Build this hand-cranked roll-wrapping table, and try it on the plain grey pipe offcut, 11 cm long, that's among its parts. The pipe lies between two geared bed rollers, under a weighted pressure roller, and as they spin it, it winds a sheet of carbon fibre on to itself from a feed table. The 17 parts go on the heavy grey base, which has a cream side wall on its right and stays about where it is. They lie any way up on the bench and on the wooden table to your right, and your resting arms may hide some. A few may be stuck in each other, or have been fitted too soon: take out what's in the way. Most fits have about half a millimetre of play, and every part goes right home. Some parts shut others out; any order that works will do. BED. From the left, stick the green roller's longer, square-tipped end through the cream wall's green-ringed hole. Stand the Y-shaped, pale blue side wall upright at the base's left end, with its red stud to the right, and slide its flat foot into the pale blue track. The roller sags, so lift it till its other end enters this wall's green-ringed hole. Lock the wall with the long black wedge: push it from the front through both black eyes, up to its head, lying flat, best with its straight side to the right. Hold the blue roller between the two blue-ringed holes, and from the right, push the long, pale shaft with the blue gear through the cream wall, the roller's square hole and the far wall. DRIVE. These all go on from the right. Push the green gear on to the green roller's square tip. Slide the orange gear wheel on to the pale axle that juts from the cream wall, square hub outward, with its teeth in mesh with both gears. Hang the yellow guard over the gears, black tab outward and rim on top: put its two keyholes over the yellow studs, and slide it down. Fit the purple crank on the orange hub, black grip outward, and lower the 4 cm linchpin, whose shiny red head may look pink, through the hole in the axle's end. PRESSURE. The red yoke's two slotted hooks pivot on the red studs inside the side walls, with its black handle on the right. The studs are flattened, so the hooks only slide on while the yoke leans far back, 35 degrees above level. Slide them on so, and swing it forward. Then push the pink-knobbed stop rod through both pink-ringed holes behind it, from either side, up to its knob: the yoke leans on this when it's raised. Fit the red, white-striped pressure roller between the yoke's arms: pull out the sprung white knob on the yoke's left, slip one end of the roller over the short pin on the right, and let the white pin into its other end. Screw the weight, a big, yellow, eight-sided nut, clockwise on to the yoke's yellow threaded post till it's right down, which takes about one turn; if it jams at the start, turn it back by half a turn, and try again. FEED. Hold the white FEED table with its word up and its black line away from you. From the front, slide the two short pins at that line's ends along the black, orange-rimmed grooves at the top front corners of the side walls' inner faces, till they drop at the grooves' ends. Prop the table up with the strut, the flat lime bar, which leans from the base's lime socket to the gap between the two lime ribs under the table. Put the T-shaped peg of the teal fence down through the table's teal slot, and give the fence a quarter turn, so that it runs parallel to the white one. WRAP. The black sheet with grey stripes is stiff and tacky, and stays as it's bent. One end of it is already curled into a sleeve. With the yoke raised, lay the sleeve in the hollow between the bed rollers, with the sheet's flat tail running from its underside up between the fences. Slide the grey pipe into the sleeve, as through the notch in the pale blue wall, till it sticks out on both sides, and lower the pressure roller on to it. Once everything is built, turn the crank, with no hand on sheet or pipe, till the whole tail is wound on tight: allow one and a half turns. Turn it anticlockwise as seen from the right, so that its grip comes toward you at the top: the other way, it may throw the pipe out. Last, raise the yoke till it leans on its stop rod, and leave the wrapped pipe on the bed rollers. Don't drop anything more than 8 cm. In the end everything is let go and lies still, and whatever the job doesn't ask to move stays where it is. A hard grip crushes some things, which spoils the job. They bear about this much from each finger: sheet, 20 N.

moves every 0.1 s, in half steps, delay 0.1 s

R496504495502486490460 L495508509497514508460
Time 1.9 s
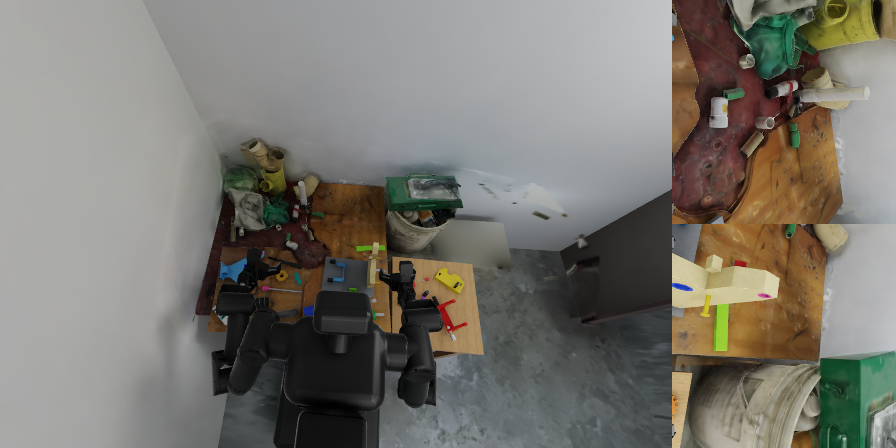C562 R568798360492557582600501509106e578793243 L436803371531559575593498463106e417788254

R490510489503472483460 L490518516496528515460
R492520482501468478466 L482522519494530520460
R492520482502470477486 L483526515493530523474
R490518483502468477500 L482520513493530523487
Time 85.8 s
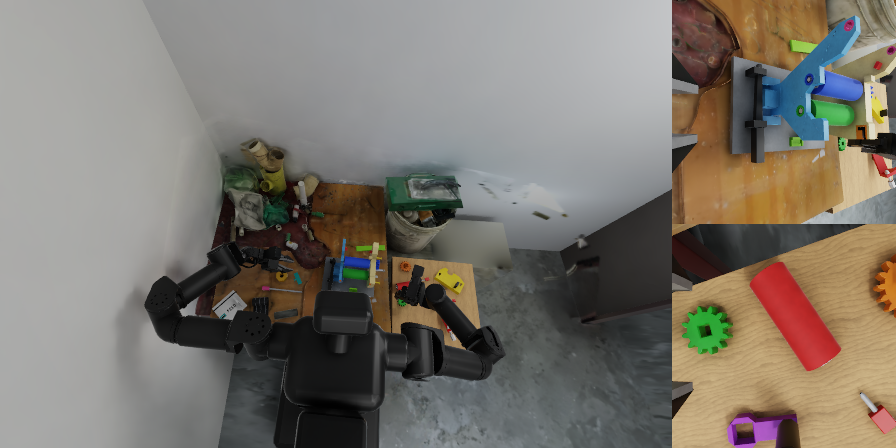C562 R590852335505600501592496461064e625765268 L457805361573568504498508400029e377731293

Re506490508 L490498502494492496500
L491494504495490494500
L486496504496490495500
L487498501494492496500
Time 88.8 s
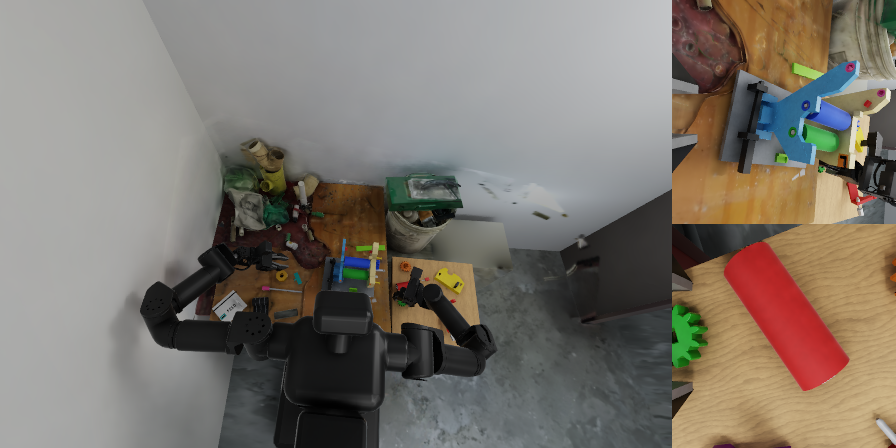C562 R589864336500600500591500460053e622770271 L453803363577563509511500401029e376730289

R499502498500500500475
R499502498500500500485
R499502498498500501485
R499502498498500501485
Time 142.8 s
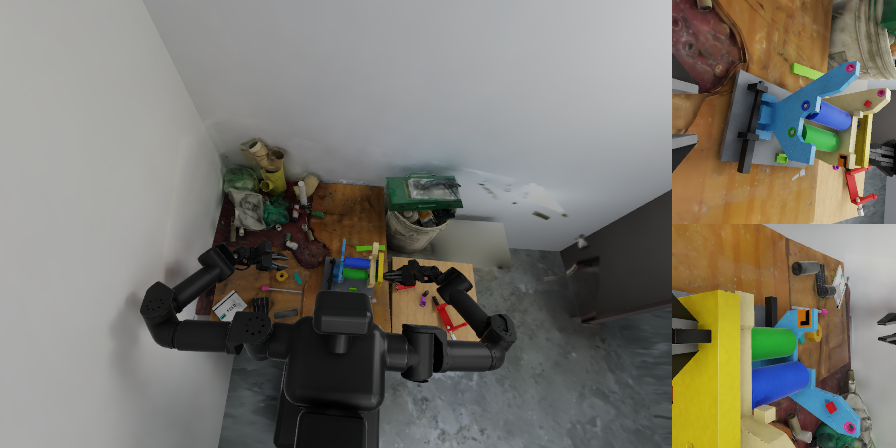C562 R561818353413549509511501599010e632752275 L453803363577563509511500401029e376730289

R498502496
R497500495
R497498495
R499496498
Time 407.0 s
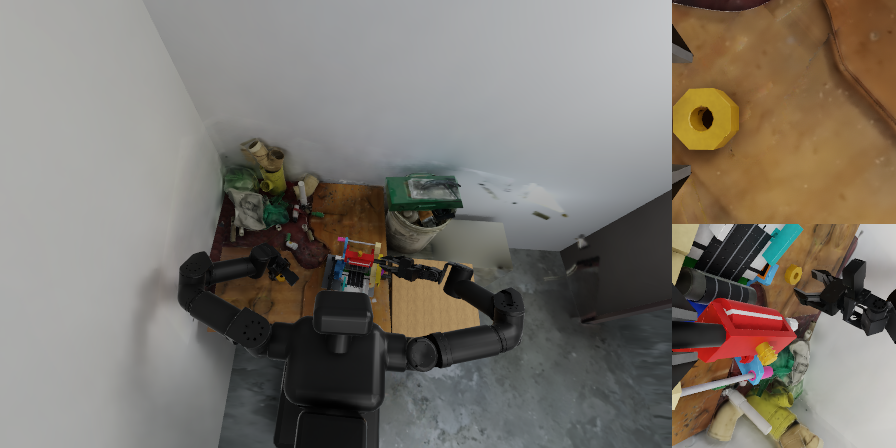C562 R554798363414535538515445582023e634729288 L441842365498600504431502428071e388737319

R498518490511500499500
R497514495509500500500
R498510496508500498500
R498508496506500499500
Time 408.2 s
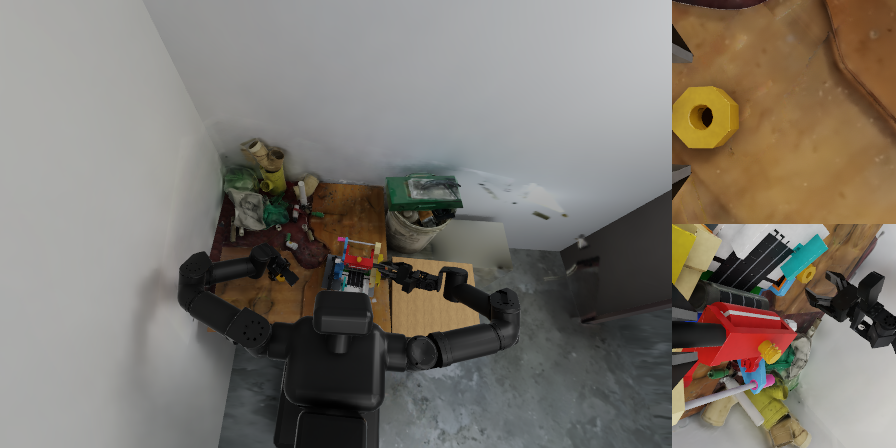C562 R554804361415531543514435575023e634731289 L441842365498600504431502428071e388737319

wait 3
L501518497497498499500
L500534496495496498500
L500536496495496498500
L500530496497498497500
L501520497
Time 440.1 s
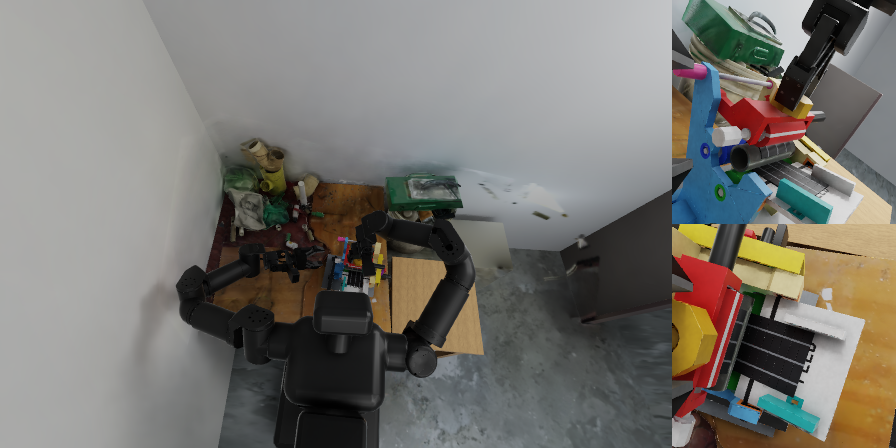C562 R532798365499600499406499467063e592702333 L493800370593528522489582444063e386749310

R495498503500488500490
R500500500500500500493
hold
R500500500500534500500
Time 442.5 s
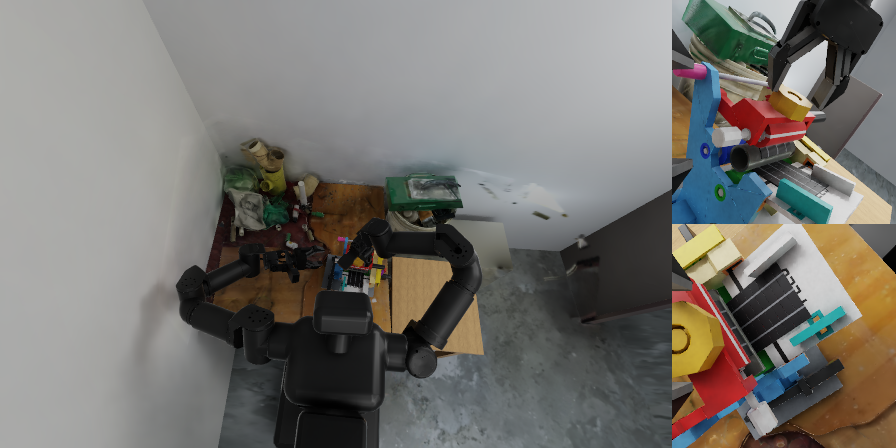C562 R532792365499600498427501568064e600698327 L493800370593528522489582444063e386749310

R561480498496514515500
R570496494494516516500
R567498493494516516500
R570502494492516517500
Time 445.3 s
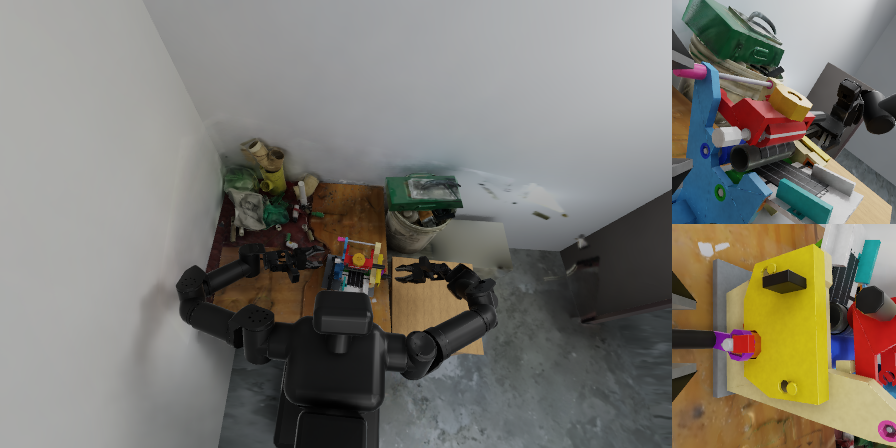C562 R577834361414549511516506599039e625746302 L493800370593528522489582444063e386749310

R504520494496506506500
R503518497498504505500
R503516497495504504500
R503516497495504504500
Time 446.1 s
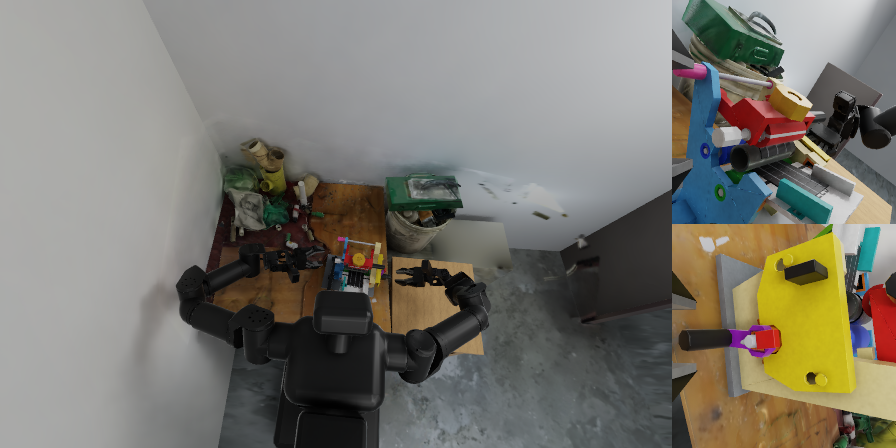C562 R579839360411544514520510597039e622754302 L493800370593528522489582444063e386749310

hold
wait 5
R486508502
R474516506501502502500
R471518505
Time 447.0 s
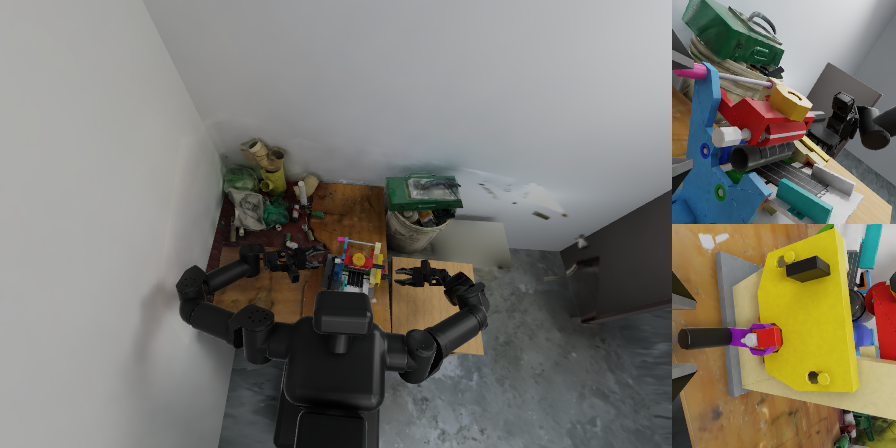C562 R576840361411543515521510597039e621755303 L493800370593528522489582444063e386749310

R478516504
R486510504
R487508501
R489508501
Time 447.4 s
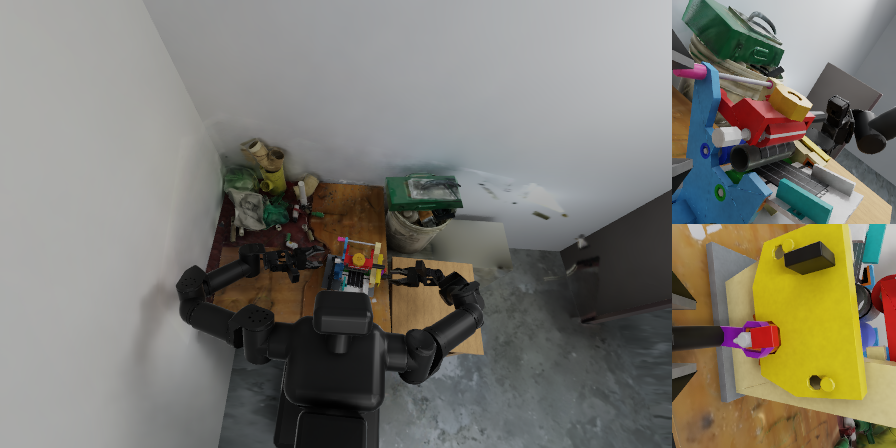C562 R572842361411543515521510597039e619757304 L493800370593528522489582444063e386749310

R487508501
R488508499
R489506501
R489506501
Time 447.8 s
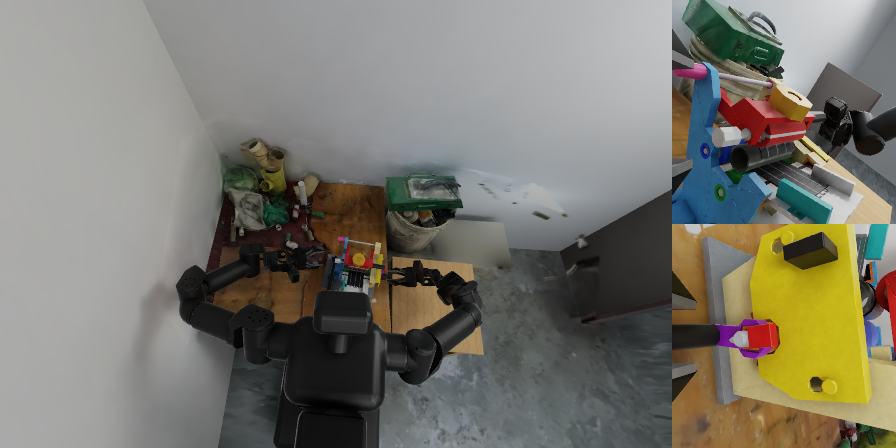C562 R570843362411543515521510597039e618758305 L493800370593528522489582444063e386749310

R493506499502500499475
R497504497500500500475
R501502497500500500484
R500500500500500500494
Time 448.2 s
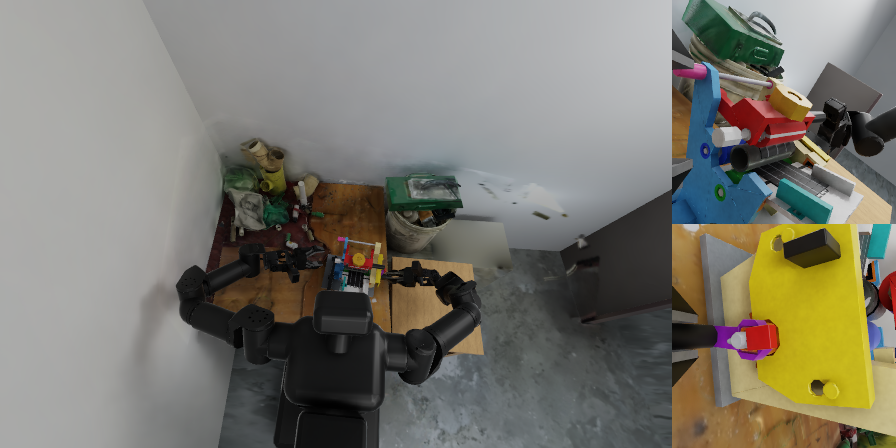C562 R569844362411543515521510597019e618758305 L493800370593528522489582444063e386749310

R500500500500500500495
R500500500500500500495
R500500500500500500505
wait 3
R503500516
R506500532
R508492540
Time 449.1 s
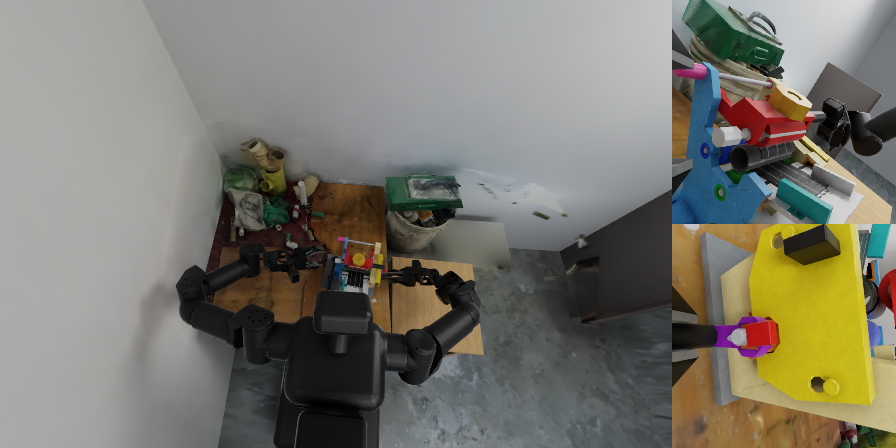C562 R570844364411543514520510597019e617759306 L493800370593528522489582444063e386749310

R508486540
R508476540
R507466543
R504458533
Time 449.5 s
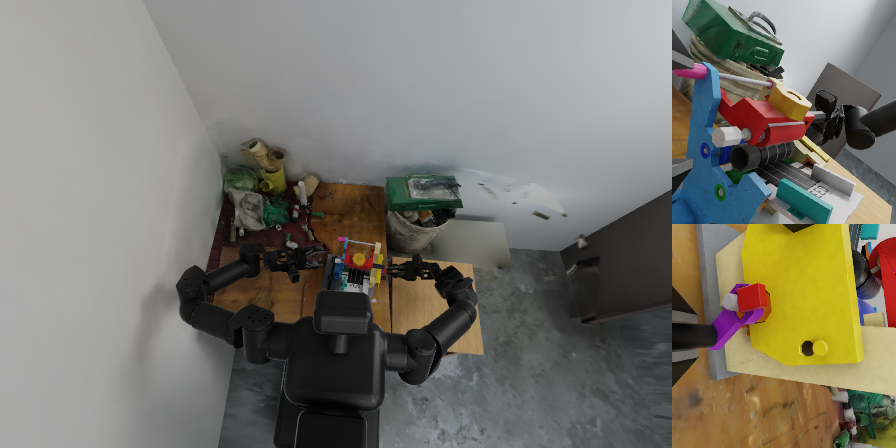C562 R571841370411543514521511597019e616758308 L493800370593528522489582444063e386749310

R504452527
R499452516
R497450508
R495450498
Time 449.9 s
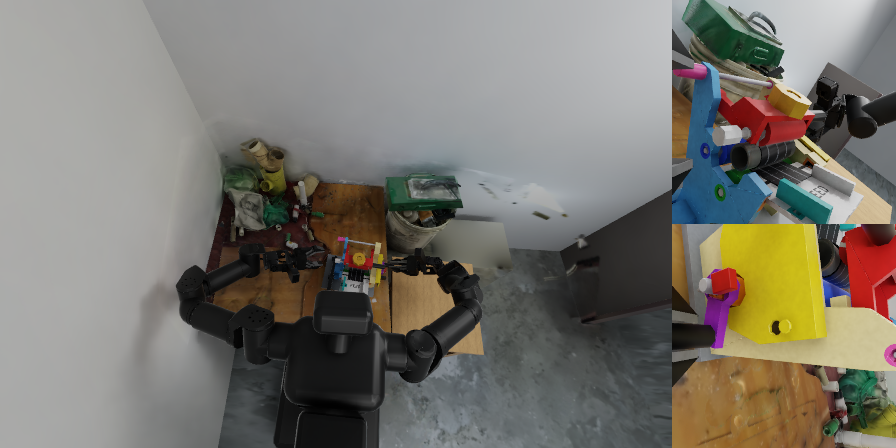C562 R572833373411544516522510597019e619752308 L493800370593528522489582444063e386749310

R492454488
R491460476
R489468467
R490478460
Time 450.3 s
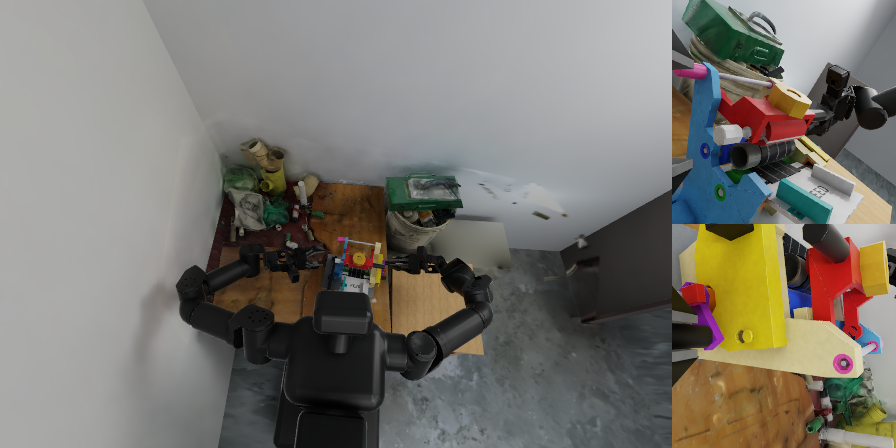C562 R571825371411543517523509597019e625745304 L493800370593528522489582444063e386749310

R490484454
R490496450
R489506448
R490516450
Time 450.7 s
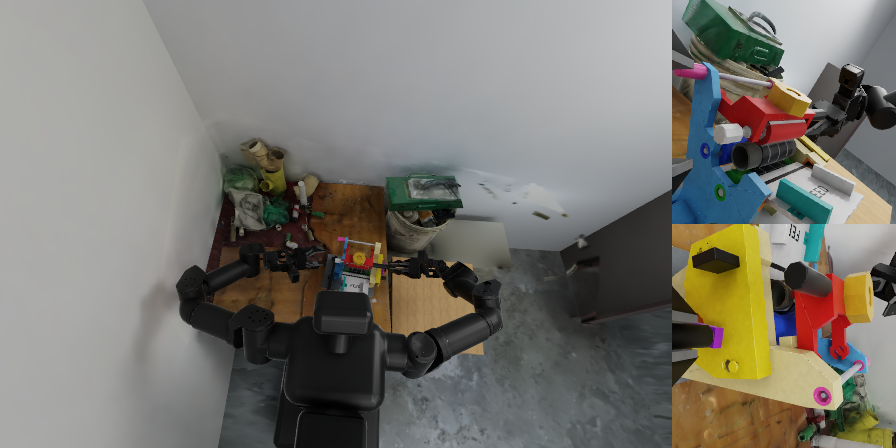C562 R570822364411542518523508597019e628741299 L493800370593528522489582444063e386749310

R490522450
R490532450
R490542450495498498500
R493544466
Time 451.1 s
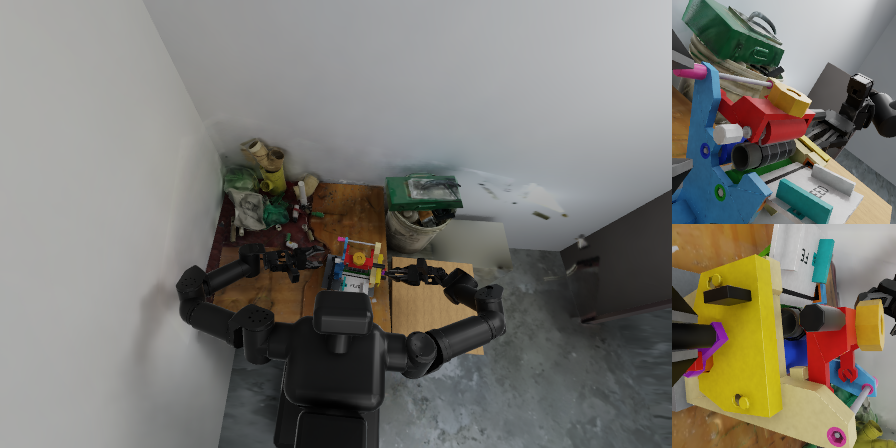C562 R568826356411542516522508597019e629742297 L493800370593528522489582444063e386749310

R496544478
R499546487
R501544497
R503542507
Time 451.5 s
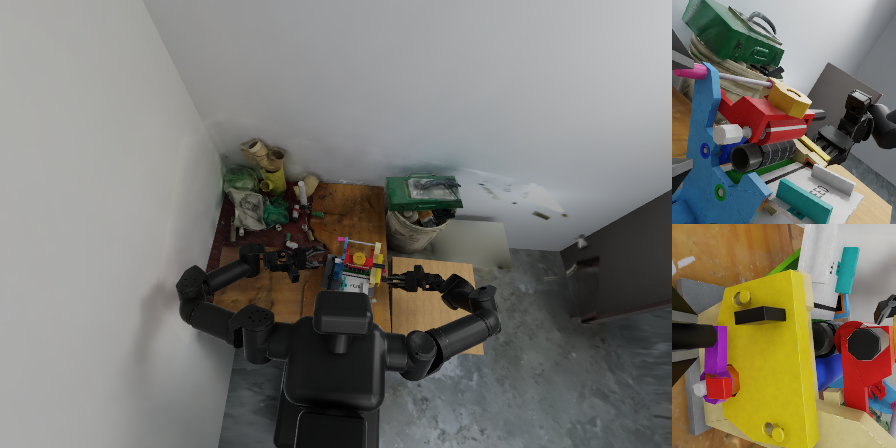C562 R567835353411543515521509597019e627747299 L493800370593528522489582444063e386749310

R505540515
R506536523
R506530528
R507522534
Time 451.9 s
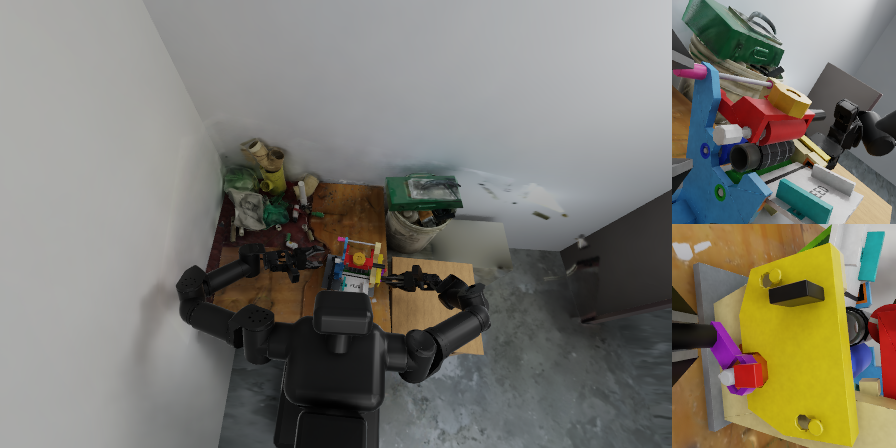C562 R568842357411543515521510597019e622754302 L493800370593528522489582444063e386749310

R509518538
R509508542
R509502544
R509492542
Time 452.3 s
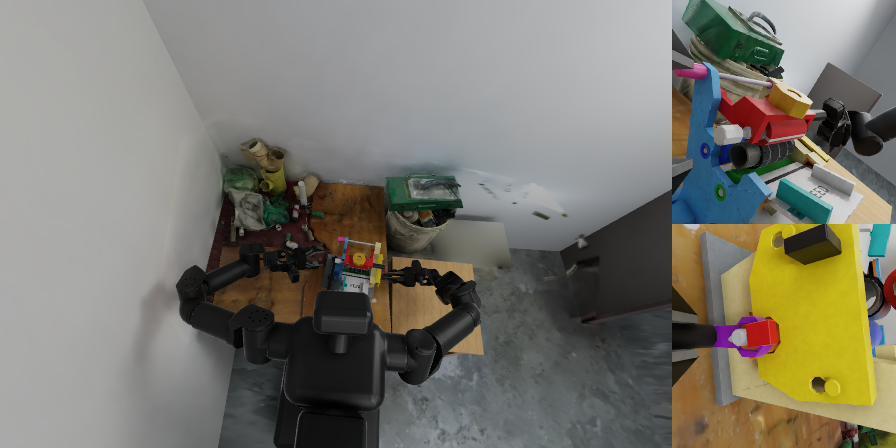C562 R570844364411543515521510597019e617759306 L493800370593528522489582444063e386749310

R508484540
R507476539
R507466539
R504460531
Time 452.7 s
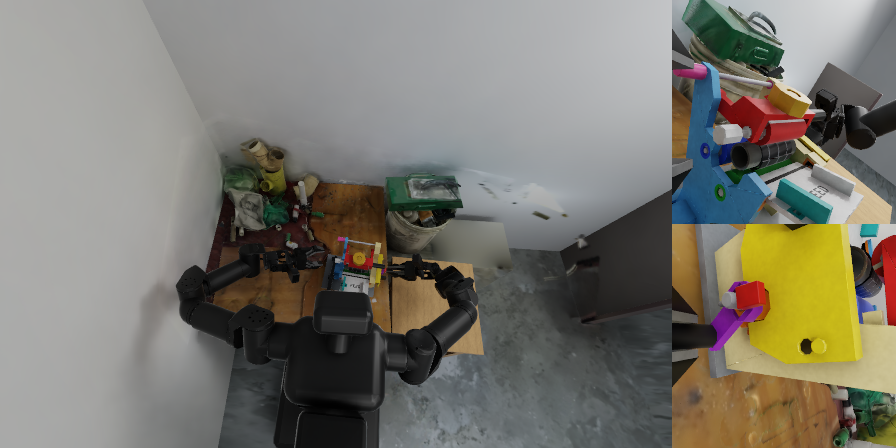C562 R571840371411544515522510597019e616757308 L493800370593528522489582444063e386749310

R503456525
R500452515
R498454505
R496452495
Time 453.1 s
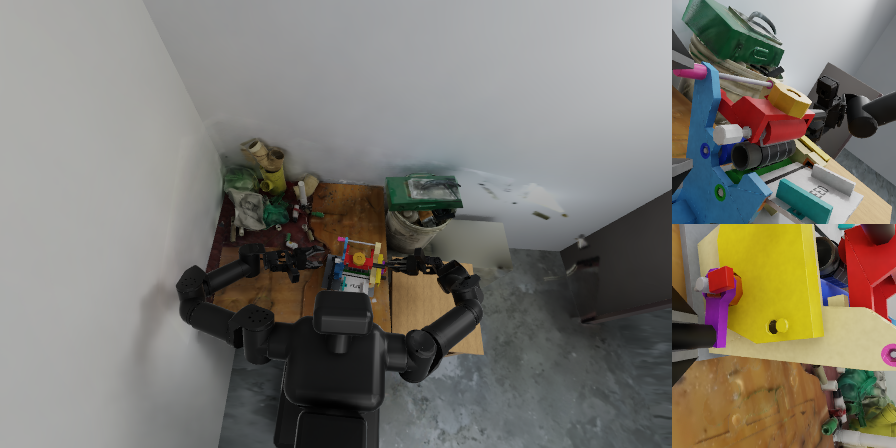C562 R572833373412544516522510597019e620752307 L493800370593528522489582444063e386749310

R494456487
R493460479
R492466473
R492478473
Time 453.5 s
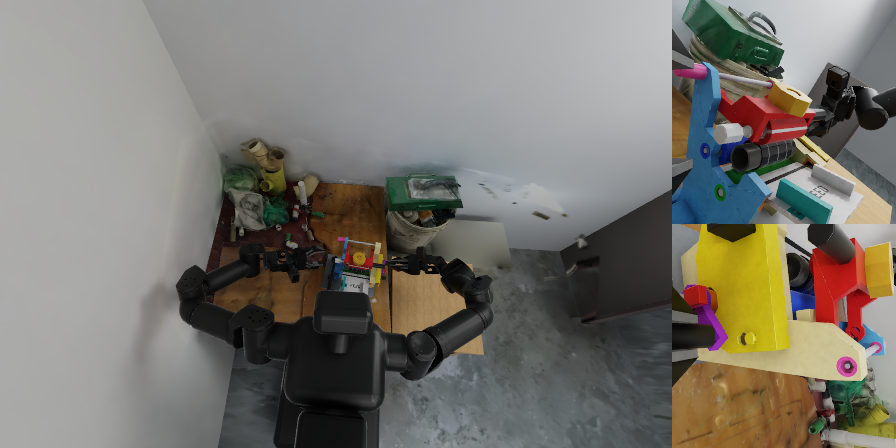C562 R571826370411543517523509597019e625745304 L493800370593528522489582444063e386749310

R495488480
R496494482
R495496485
R497496484
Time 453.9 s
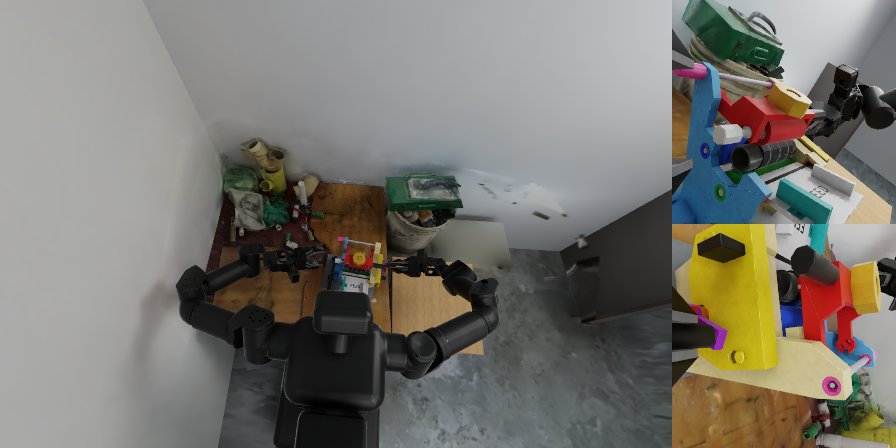C562 R570824367411543517523509597019e627742301 L493800370593528522489582444063e386749310

R496496482
R497498488
R499500494
R497500495
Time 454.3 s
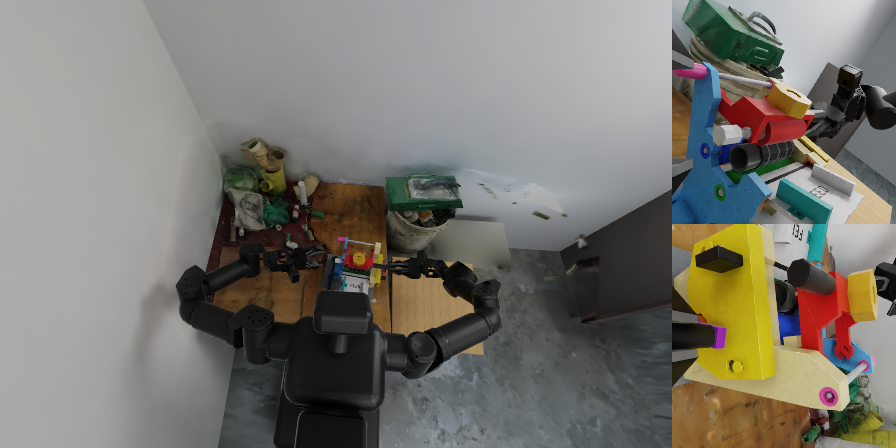C562 R570823366411543517523509597019e628741300 L493800370593528522489582444063e386749310

R497500495
R497500495
R498500496
hold
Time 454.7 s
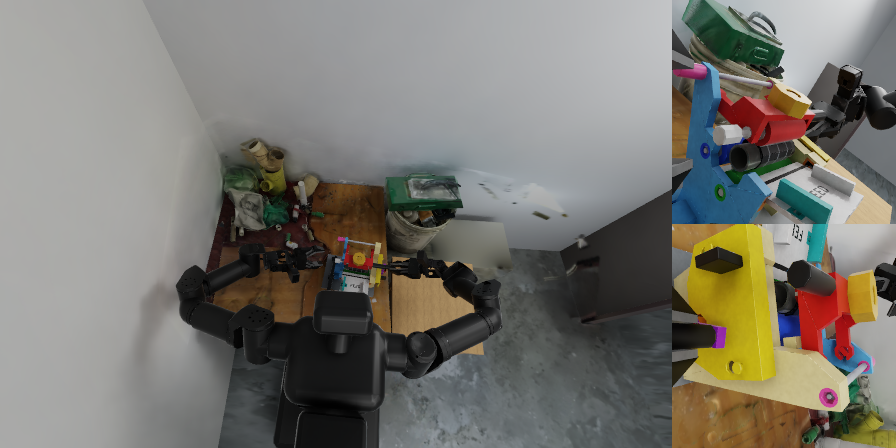C562 R570823366411543517522509597019e628741300 L493800370593528522489582444063e386749310

hold
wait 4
R502500499500498500517
R502500499500500500517
R523488498502502499512
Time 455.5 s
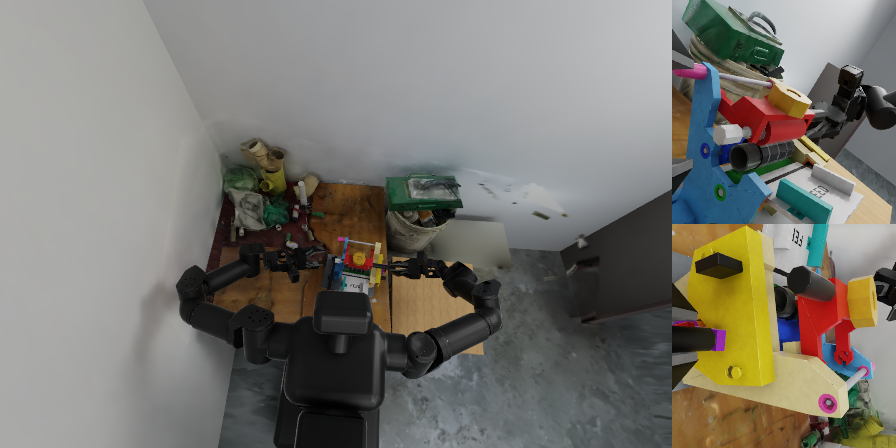C562 R570823365411543515521509597032e629741299 L493800370593528522489582444063e386749310

R548472493506502499500
R532462494521502497500
R501460493532500494500
R482458491537498494500
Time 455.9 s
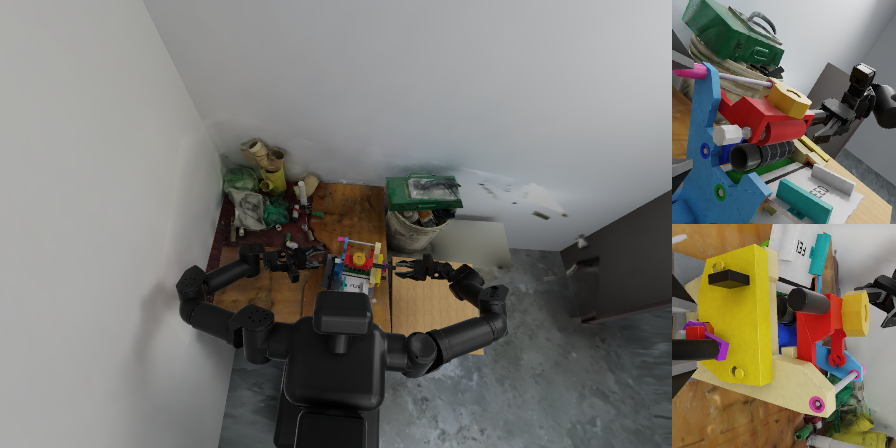C562 R573817362412543520520496598035e631738294 L493800370593528522489582444063e386749310

R481458493538500496500
R481458491538500496500
R481458491538500496500
R480456494538500496500
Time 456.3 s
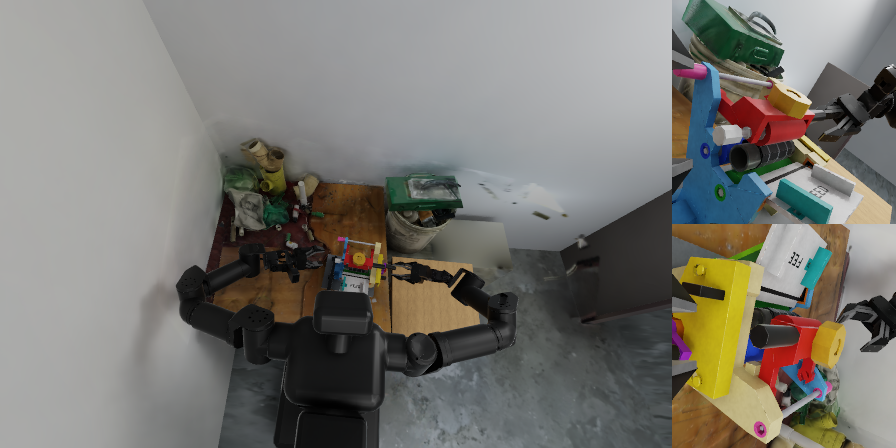C562 R569810359414540530518469593035e634735287 L493800370593528522489582444063e386749310

R480458494537498494500
R480456494537498494500
R480458496538500496500
R476472505528502498500
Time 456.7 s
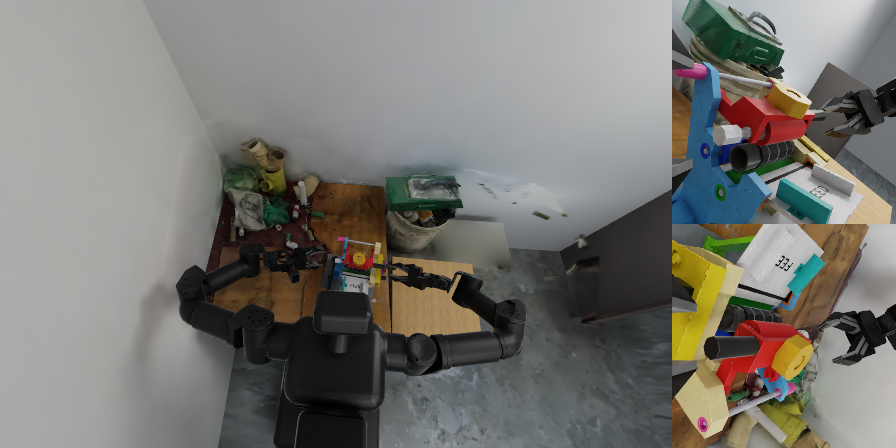C562 R564803356414534539514444581035e636733282 L493800370593528522489582444063e386749310

R473488513514502498500
R473494513510500498500
R478494510509500500500
R485498511
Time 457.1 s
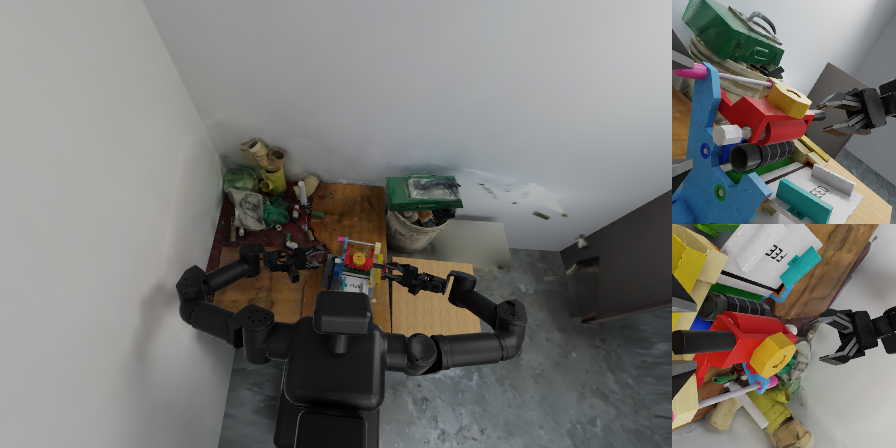C562 R558801358415532542514437576035e636733282 L493800370593528522489582444063e386749310

R488504512
R490502511
R492502510
R492502510
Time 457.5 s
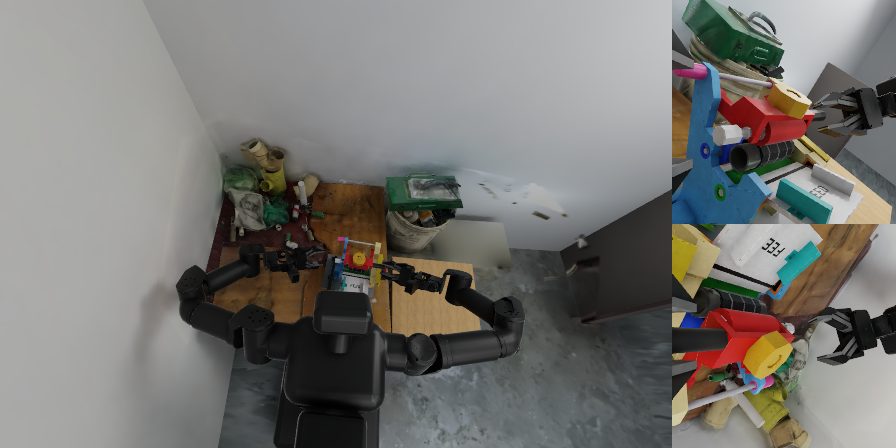C562 R555803359415532542514437576035e635733284 L493800370593528522489582444063e386749310

R491502509
R493500510
R497500508500500500487
R501498506500500500487
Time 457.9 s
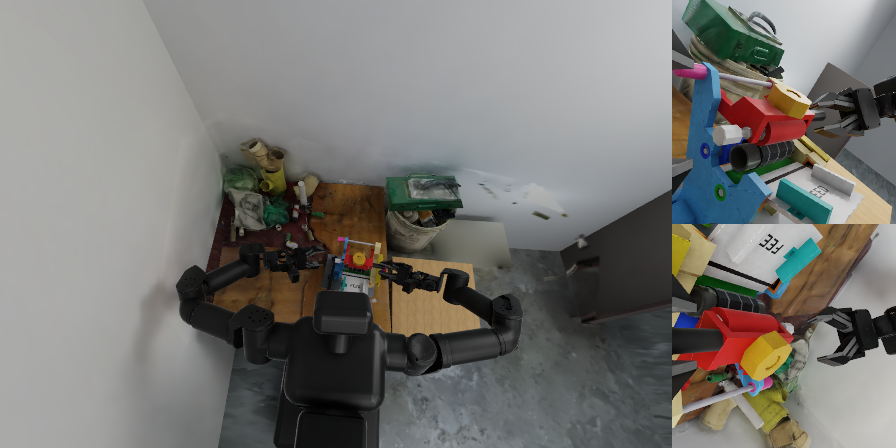C562 R554803359415532542514437576031e635734285 L493800370593528522489582444063e386749310

R503498505500502500491
R504498505
R504498505
R504500505
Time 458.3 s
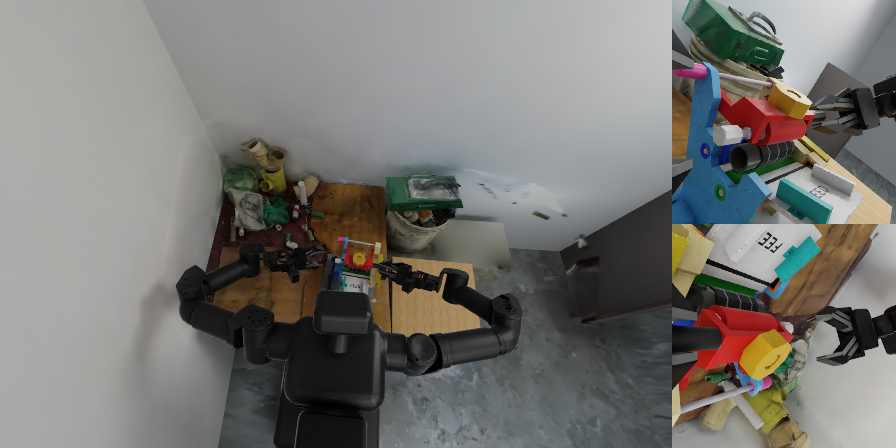C562 R554803360415532542514437576023e635734286 L493800370593528522489582444063e386749310

R504500505
hold
hold
hold
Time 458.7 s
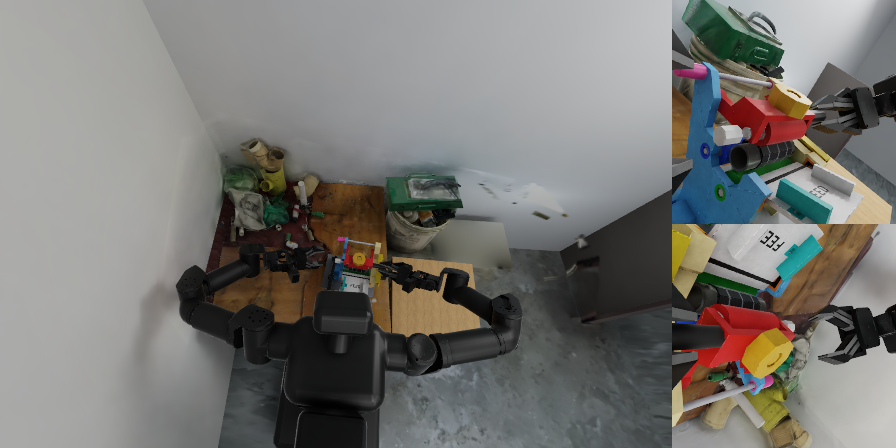C562 R554803360415532542514437576022e635733285 L493800370593528522489582444063e386749310

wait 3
R502482508487500501500
R503464516474498506500
R504454527472500506500
R504452538474502506500
R506454546476502505500
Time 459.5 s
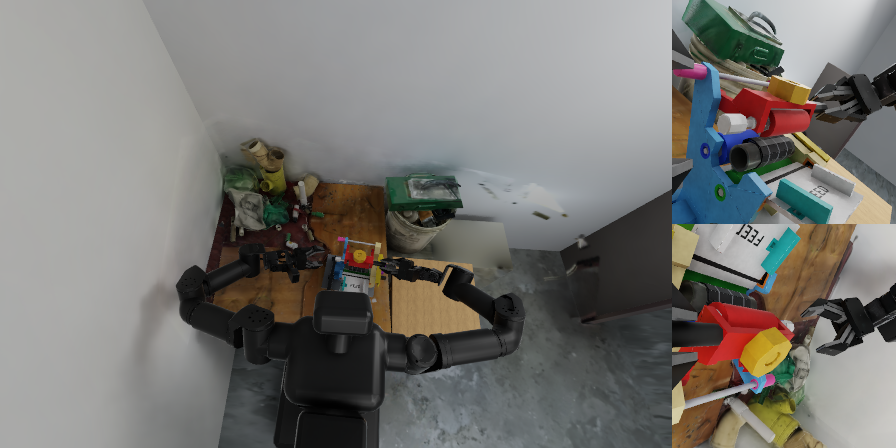C562 R555797363413538533515457589023e635731286 L493800370593528522489582444063e386749310

R509458553476502505500
R510466559476502505500
R511476557473500504500
R509488553473500504500
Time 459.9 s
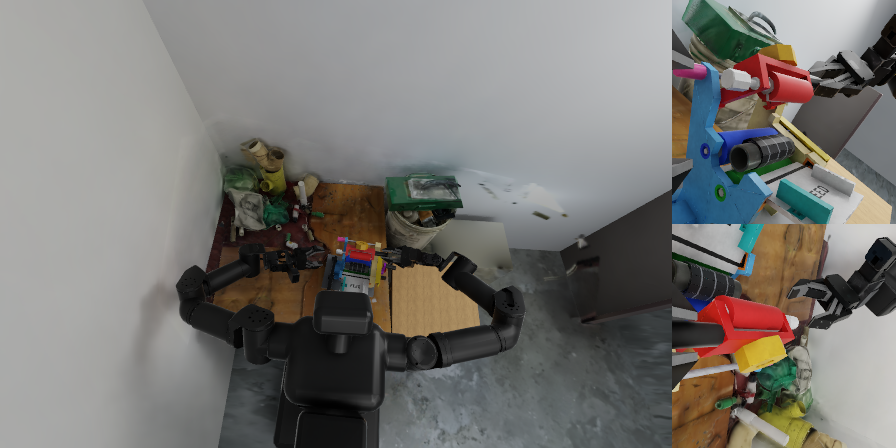C562 R556791372412540525517477596023e633729291 L493800370593528522489582444063e386749310

R509494553473500504500
R508502545473500504500
R504506538479500503500
R502508528483498501500
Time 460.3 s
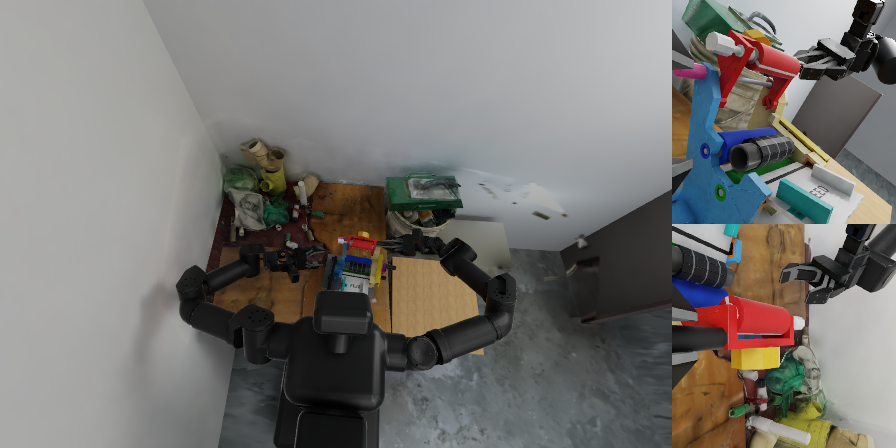C562 R558790382410541518518496598022e630729300 L493800370593528522489582444063e386749310

R500506513489498501500
R501506511492498502500
R501508511490498502500
R499510512491498500500
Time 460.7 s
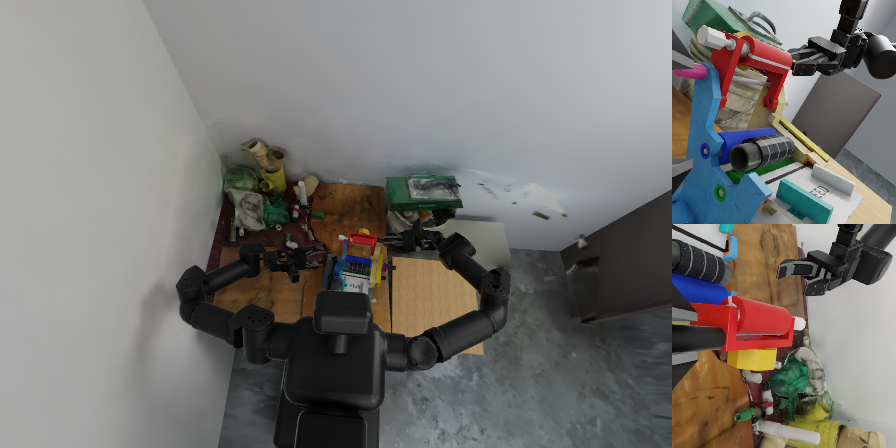C562 R559792386410541515518504598022e628729305 L493800370593528522489582444063e386749310

R497508508491498500500
R497506503494498501500
R497506503494498501500
R498508505492498502500
